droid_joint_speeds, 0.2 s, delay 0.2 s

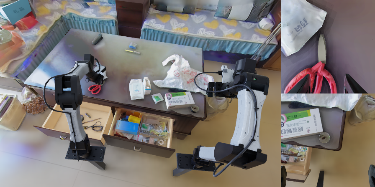R joints -12 76 98 -85 -5 -12, 269 -351 629, 47 0 -88, 3 -100 2, 98. L joints 6 119 93 -46 10 26, 468 328 386, 31 -15 -94, -38 -93 2, 40. Camera -177 10 1217, 57 2 -82, 7 -100 3

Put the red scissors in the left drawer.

[0.00, 0.00, 0.00, 0.00, 0.00, 0.00, 0.00, 0.00, 0.14, -0.09, 0.19, 0.00, -0.02, 0.57]
